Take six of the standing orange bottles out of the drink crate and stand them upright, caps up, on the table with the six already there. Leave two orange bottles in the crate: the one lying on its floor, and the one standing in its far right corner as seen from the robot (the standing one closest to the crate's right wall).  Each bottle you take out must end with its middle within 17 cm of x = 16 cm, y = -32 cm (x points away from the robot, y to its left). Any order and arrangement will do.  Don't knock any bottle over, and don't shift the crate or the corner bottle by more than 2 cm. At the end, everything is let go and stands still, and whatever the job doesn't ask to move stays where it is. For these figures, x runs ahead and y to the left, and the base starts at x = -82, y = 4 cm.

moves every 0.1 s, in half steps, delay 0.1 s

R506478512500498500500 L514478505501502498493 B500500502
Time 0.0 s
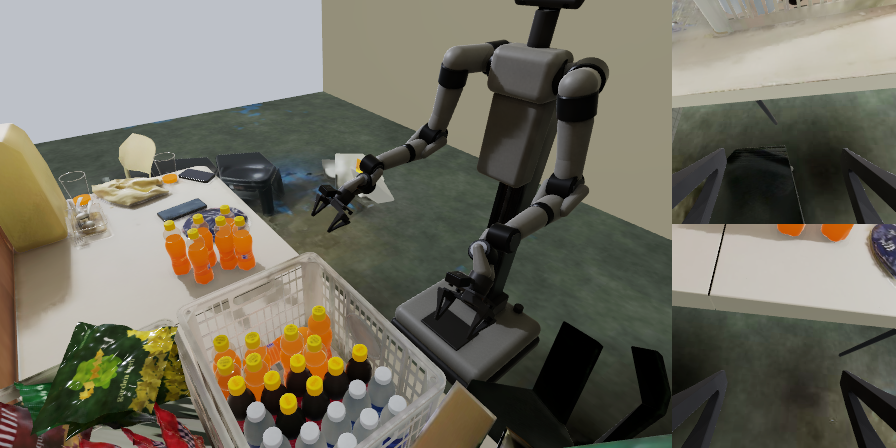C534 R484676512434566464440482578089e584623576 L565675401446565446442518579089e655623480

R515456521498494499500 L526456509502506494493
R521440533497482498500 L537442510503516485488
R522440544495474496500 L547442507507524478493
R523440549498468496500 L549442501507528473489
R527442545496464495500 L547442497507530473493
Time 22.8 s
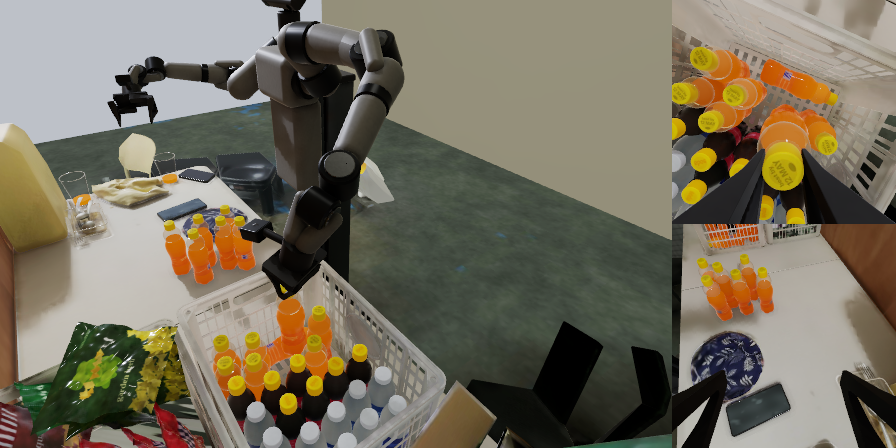C534 R336604547528556422406500466089e407585621 L475621379476595517554498584027e517533445

L492380497
L487390508
L483400517
L473408532
L467408540
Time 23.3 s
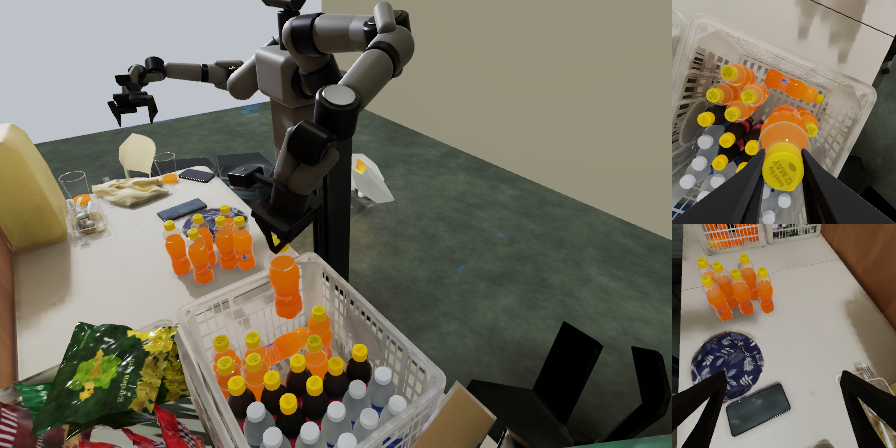C534 R336604547528556422406500466089e407585621 L472596381476596517553498585027e523525452

L458406553
L454404558
L469436537
L490470510
L505494496
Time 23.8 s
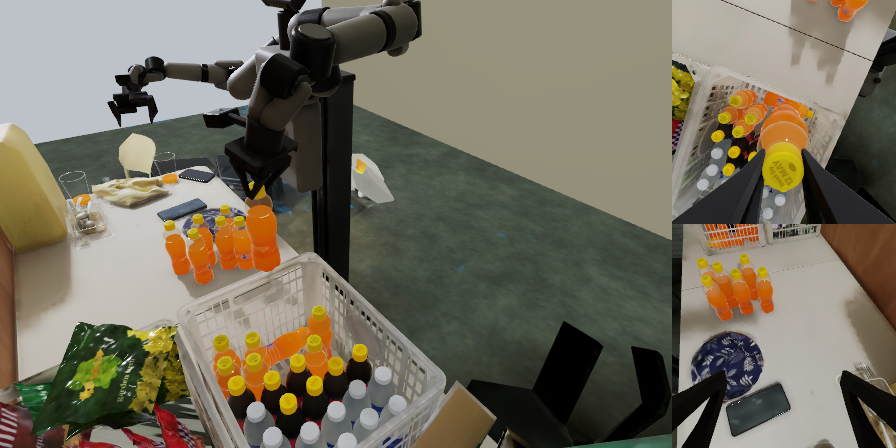C534 R336604547528556422406500466089e407585621 L463578392475595516554500584027e528521459

L504498498
L504498498
L504498498
L504498498
L504498498
L504498498
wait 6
L490504503501502498490e496502495
L465512512503508500490e486506485
L427524527503518500490e475510473
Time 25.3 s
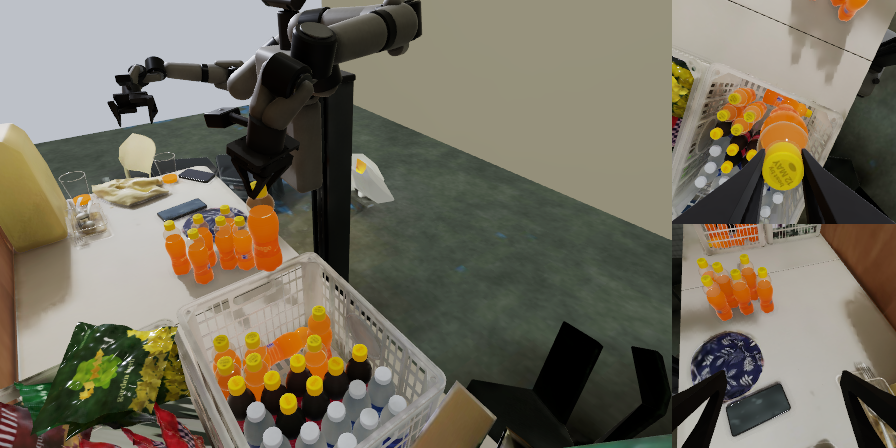C534 R336604547528556422406500466089e407585621 L464578392475595517553499585027e527521459

L384534550504528501490e460516460
L356544572504536501490e446520452
L336546597504544501490e432522447
L327546620502548501490e421522449
L327544645502552501490e409522453
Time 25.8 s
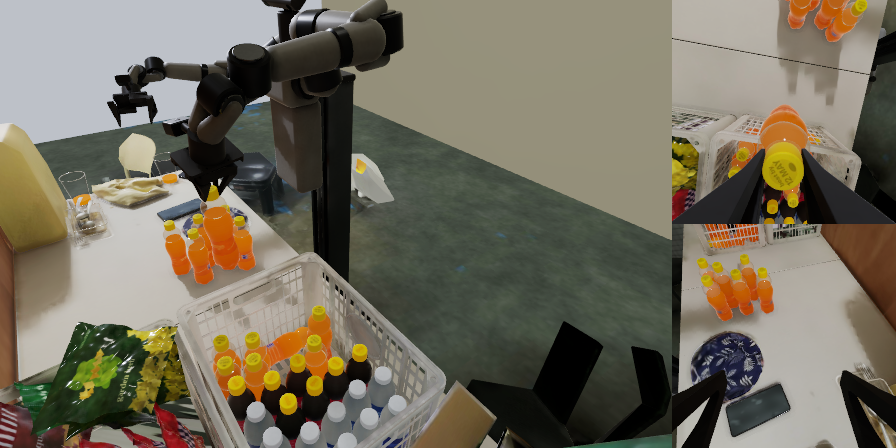C534 R336604547528556422406500466089e407585621 L435588407481595526572496569027e516525449

L334538669502554501490e400522458
L350534685499554502490e393520468
L370530697498556503490e390518479
L394524699498554503490e392514490
L419522695498552503490e395512499
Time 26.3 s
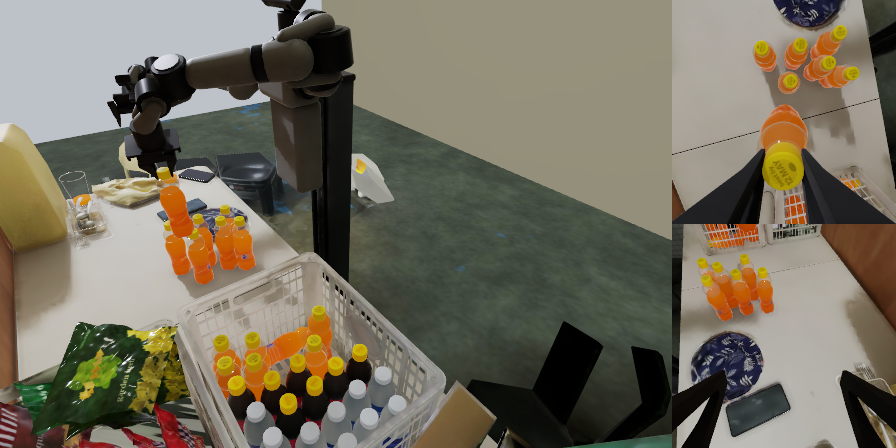C534 R336604547528556422406500466089e407585621 L399597447493595532595496532027e492530441

L443518682496548502490e404510508
L464514663495542504490e416506514
L479512637497534505490e432504516
L490508605498526503490e449502513
L496506561499516502490e469502510
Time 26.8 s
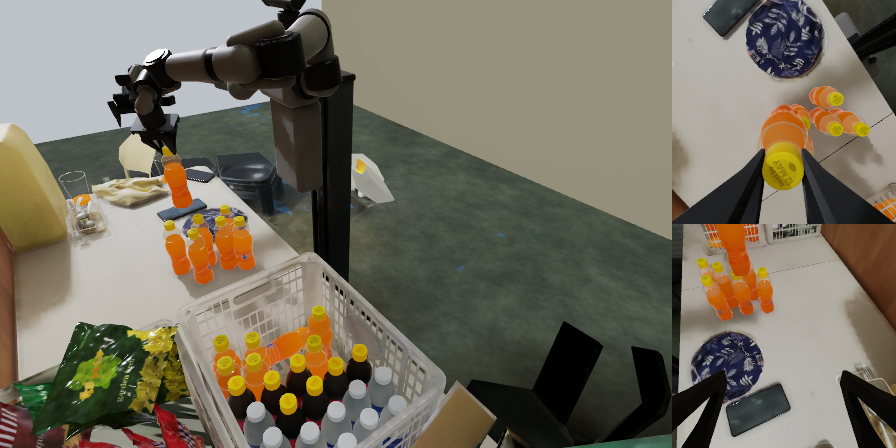C534 R336604547528556422406500466089e407585621 L387601486502595531600499498027e471533442

L500504527499508502490e487500505
L502502511
L501502508
L501502508
L503502507
L503502507
L503502507
L503502507
L503502507
L501500506
